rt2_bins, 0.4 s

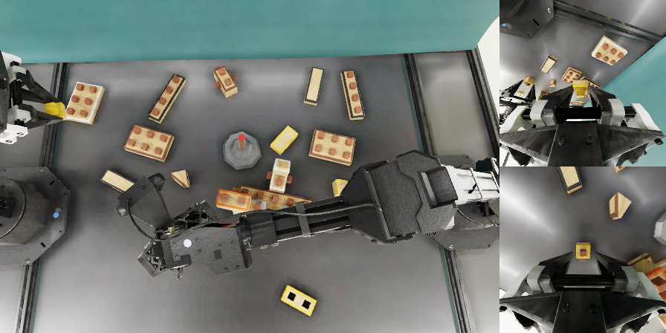R -50 117 38, 20 15 -97, 64 -76 2, 50. L 174 352 146, 10 -44 -89, 97 25 -2, 30. Camera -120 -7 704, 29 -2 -96, -3 -100 1

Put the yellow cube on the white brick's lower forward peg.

0 127 129 120 128 128 128 43 128 128 128 128 128 128 255
